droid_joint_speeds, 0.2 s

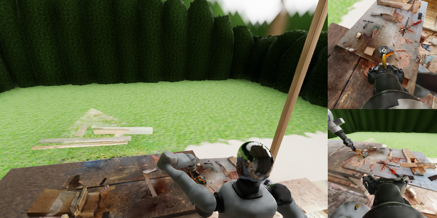R joints -122 72 70 135 21 -32 -37, 295 -331 127, 77 24 -59, 28 -96 -3, 102. L joints -34 -57 97 -89 -85 37 17, 524 50 88, 14 -34 -93, -92 -39 1, 17. Camera -537 530 1299, 91 -14 -39, -15 -99 0

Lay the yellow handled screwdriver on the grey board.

[0.00, 0.00, 0.00, 0.00, 0.00, 0.00, 0.00, 0.00, -0.11, -0.13, 0.14, -0.22, -0.43, -0.07, -0.44, 1.00]
